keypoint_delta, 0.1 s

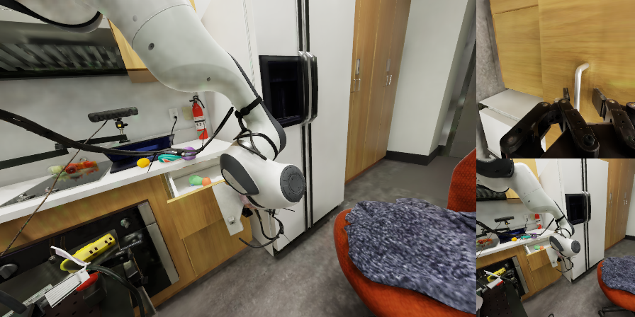R -70 322 503, -44 50 75, -25 -86 44, 36. Camera 355, -5 31 95, 99 16 0

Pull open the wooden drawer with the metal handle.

R502499500503505498501498502
